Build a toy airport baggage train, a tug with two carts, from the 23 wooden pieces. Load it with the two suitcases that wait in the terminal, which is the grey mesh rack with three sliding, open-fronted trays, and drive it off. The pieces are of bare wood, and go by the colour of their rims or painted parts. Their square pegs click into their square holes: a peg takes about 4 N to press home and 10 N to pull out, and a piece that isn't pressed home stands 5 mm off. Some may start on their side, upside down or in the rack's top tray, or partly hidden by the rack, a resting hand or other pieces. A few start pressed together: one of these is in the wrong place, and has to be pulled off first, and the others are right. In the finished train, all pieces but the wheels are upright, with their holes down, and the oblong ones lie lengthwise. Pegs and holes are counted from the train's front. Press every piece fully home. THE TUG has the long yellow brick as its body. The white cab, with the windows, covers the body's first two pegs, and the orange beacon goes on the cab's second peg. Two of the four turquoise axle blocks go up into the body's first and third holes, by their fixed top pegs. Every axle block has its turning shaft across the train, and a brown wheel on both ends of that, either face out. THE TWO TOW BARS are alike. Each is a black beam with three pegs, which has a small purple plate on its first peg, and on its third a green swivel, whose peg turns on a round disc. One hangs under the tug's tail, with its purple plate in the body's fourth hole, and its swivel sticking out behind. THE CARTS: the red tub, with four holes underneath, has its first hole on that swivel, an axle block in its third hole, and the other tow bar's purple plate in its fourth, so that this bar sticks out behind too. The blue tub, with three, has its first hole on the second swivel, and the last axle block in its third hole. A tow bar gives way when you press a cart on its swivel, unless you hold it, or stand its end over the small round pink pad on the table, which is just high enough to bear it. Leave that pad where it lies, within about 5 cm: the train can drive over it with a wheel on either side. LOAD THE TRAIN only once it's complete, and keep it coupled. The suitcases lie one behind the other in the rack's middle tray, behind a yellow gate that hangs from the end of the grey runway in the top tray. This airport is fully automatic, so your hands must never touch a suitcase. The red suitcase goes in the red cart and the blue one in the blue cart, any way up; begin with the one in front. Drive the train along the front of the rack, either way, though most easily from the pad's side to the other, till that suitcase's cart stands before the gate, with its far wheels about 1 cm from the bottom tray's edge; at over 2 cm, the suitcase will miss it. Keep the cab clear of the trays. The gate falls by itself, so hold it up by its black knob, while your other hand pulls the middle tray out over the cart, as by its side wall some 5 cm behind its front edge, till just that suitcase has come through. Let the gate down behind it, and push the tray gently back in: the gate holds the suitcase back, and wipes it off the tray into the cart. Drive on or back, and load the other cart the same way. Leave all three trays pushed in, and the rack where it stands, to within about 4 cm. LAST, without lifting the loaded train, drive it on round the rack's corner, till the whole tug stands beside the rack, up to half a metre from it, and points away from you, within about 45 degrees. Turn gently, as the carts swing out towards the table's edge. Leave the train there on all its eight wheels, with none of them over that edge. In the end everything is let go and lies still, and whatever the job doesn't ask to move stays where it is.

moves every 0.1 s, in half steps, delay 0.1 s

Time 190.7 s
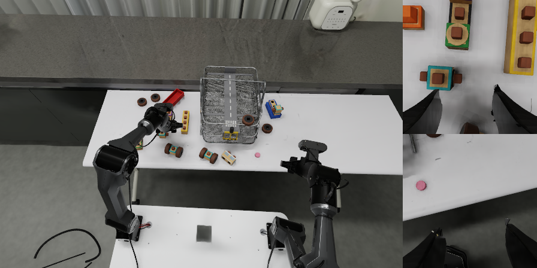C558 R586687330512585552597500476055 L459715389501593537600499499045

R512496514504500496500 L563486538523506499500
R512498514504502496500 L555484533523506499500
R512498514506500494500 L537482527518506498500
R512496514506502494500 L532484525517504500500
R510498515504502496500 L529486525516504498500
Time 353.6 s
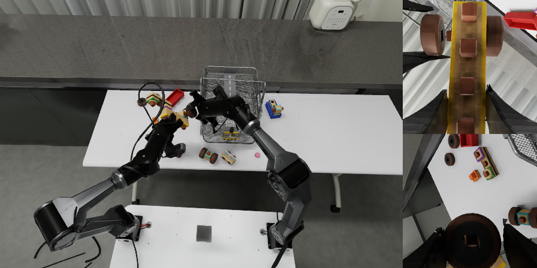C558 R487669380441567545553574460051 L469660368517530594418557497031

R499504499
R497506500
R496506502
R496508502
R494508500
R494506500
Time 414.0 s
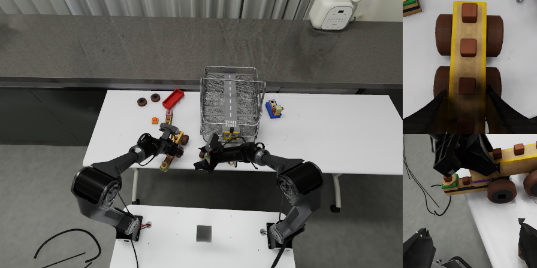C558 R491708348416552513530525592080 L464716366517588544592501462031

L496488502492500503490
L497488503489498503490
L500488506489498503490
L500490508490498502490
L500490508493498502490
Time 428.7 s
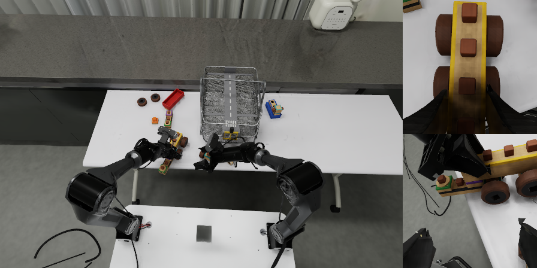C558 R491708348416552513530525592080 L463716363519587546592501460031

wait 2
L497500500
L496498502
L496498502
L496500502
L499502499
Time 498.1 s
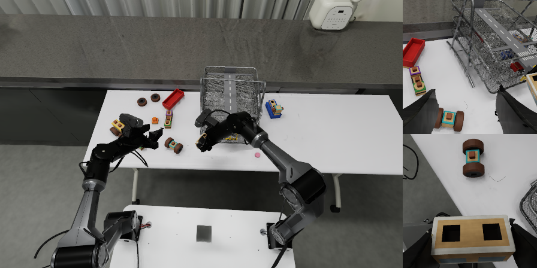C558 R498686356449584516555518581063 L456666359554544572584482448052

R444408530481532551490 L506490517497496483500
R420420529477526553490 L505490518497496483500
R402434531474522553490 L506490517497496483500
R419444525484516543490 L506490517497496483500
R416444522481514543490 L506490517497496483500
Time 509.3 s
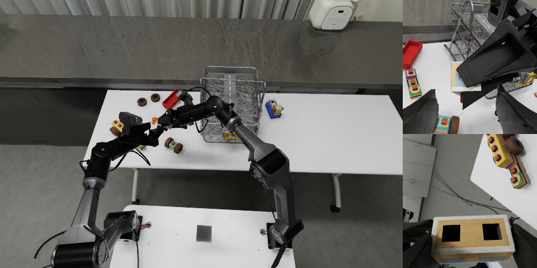C558 R460672367412547501545584531063 L457665360555542572583478449052

R494480500499502507490 L503500506
R494482500499502507490 L502500504
R494482500499502507490 L500500506
R496482499499502507490 L500500506
R496482499499500507490 L500500506
R496482499499500507490 L500500506
R496484499499500507490 L502500504
R496484499499500507490 L503500506
R496484499499500507490 L502498504
R496484499499500507490 L502498504
R496484499499500507490 L502498504
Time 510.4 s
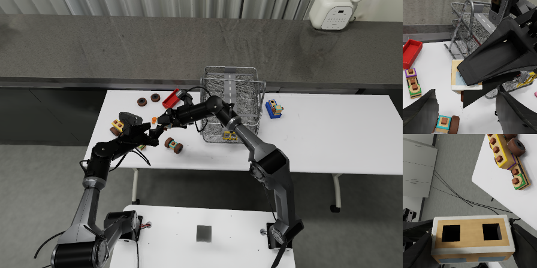C558 R459671367411546501544584531063 L457665360555542572583477449052

R496486499 L502498504
R496488499 L502498504
R497488500 L502498504
R497488500 L502498504
R497488500 L502498504
R497488500 L502498504
R497488500 L502498504
R497490500 L502498504
R497494500 L502498504
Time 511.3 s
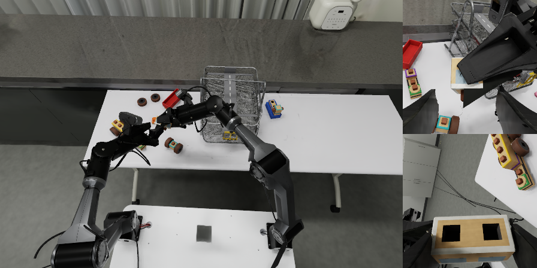C558 R459670367410545501543585531063 L456665360555542572583477449052

R499496499 L502498504
L503498503
hold
hold
hold
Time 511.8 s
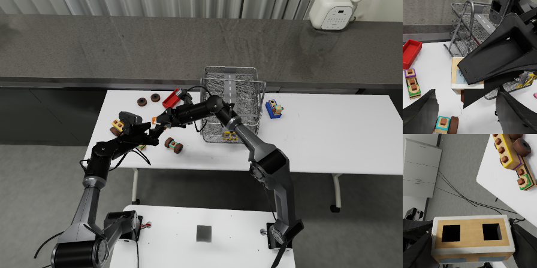C558 R459669367410544501542585531063 L457665360555542572583476450052

L507506507498500493500
L514510514496500490500
L519516518496500490500
L520518519496502493500
L519518515
L516516512
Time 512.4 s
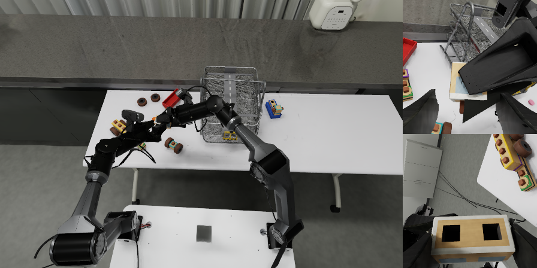C558 R459669367410544501542585531063 L459666364557540572582469451052

L511512505500502500500
L513510504
L513510504
L514512505
L514510502
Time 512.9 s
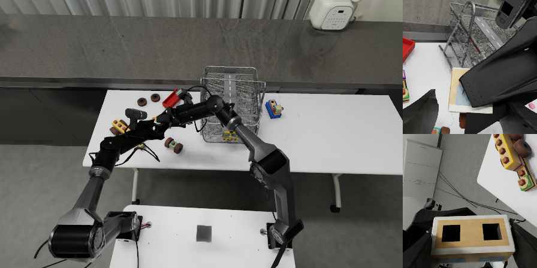C558 R459669367410544501542585531063 L461668367557539572582468452052

L510506498
L508502494
L507502493
L507502493
L507502493
L505502491
L505500491
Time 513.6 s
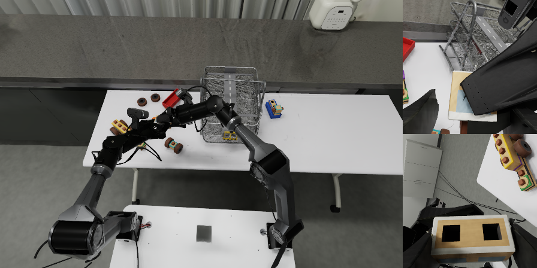C558 R459669367410544501542585531063 L462669368557540572582468452052

L505500491
L505500491
L505500491
L505500491
L505500491
L504500493
L503500494
L501500496
L501500496
L501500496
L501498496
L500498497
L500498497
L500496497
L500496497
L500498497
L500498497
L500496497
L500496497500500500465
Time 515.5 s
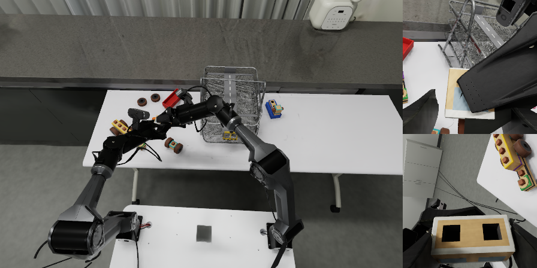C558 R459669367410544501542585531063 L462669368558540571582469452052

L500496497500500500465
L500496497501500499480
L499496499501500499486
L500496497500500500486
L500496497500500500486
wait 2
L500496497
hold
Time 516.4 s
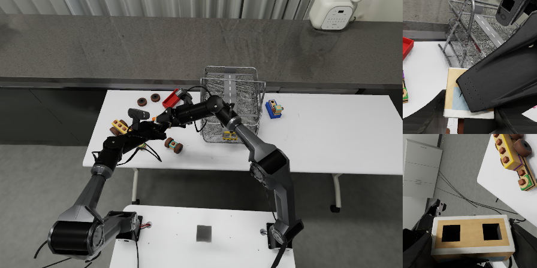C558 R459669366410544501542586531063 L462669367558540571582469452032

hold
hold
hold
R501502501500500500526
R501500501500500500526
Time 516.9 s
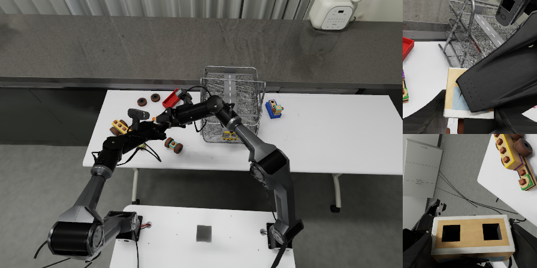C558 R459669366410544501542586531067 L462669367557540571582469452032

R501502501500500500517
R501502501
hold
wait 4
R514496502
R527488504
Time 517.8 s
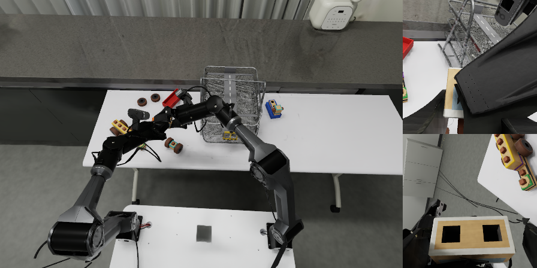C558 R459669366410544501542586531087 L462669367558540571582469451032

R544480503
R557476499
R561474494499498499500
R559476493
R568480487498502493500
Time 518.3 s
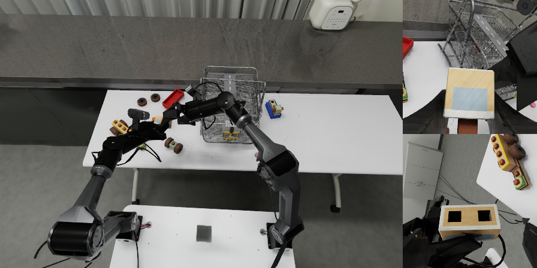C558 R468664367410543503542585531087 L462669367558540571582469451032

R577484483500506486500
R558492486498504487500
R559502484500508483500
R567514481498512479500
R576520478498516476500
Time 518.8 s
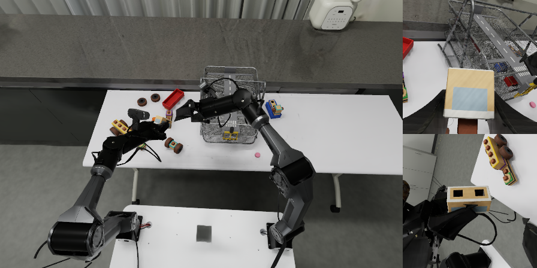C558 R481658364413548508548582531087 L462669367558540571582469451032

R554518490497512483500
R527518498494506489500
R509522505493502493500 L496510502500502508490
R503526506493502493500 L493520502502506518490
R503524508494502494500 L490534502502512530490
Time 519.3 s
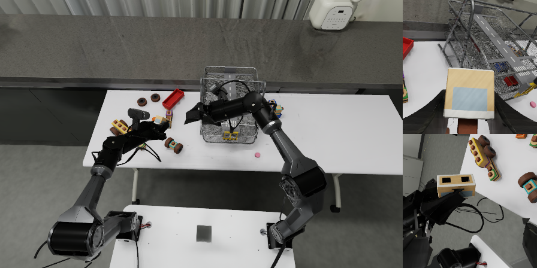C558 R489657361417554513555578530087 L462669367557541571582470451032

R502524510494502494500 L487548502501516540490
R500524508494502494500 L482556502498518545490
R500522508494502494500 L477560503497518547490
R530530501495508487500 L475554503498516542490
R558536492497514480500 L475548503498512537490
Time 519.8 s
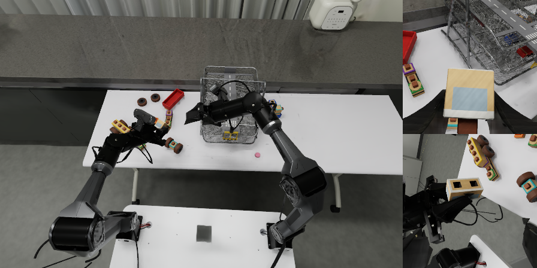C558 R490657361417555513556578529087 L460677366554554564580491440032

R575538488498518476500 L475542506499510533490
R582540490499520475500 L475540506499510533490
R583544491501520473500 L473540508499510533490
R583548494499520472500 L470538508499510533490
R583548497499522472500 L469536509499510533490
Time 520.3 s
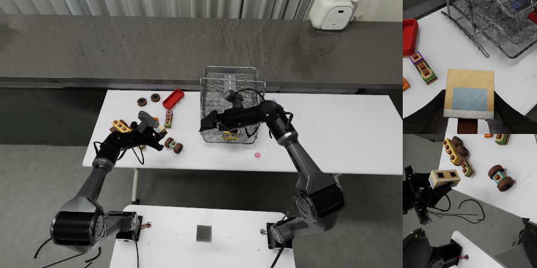C558 R505660355427564522568569526087 L457683365548565559574507433032

R586550497499522472500 L468536508499510533490
R585550495498522473500 L466536509499510533490
R586550497496522472500 L463534509501510534490
R589552496498524470500 L462532511501510534490
R588554498495522470500 L462532511501510534490
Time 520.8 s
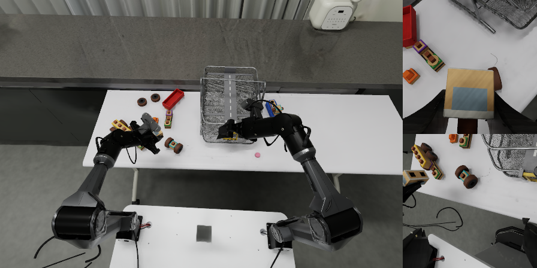C558 R522663350440573534580557519087 L452689365539574554564520426032

R590554498496522469500 L459530511501510534490
R592554499496522469500 L459528511501512534490
R592554499496524469500 L459528511501512534490
R595554499496524469500 L456526514501510534490
R596554501495524468500 L454526514501510534490
